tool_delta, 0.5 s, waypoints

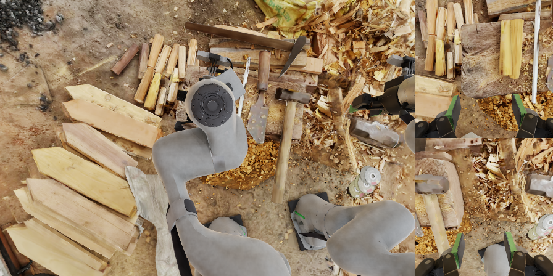R 541 701 155, -1 100 0, 98 1 -18, 61. L 52 717 184, 3 96 28, 99 2 -16, 76. Camera 1031, 9 99 9, 100 -9 0

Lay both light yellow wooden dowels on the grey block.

L505504496497503500499
